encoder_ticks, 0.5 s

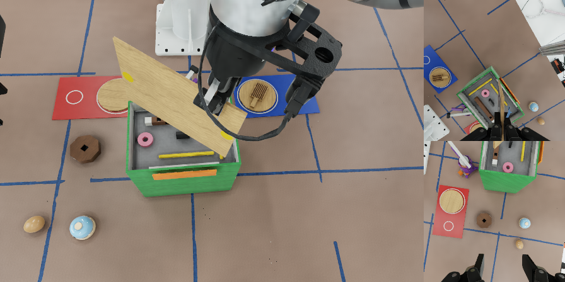R joints 67 -55 113 -122 128 -65, 559 -349 368, 4 2 -100, 99 15 4, 65. L joints -59 -164 -81 -60 -133 -101, 619 41 451, -2 -11 -99, 83 -56 5, 6. Camera 844 2 810, -41 7 -91, 6 100 4
2805,1426,3329,660,3504,1312,65,1379,184,1126,1371,537,897,6

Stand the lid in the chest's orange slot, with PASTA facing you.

2814,1448,3303,622,3512,1356,66,1399,169,1199,1351,607,493,0
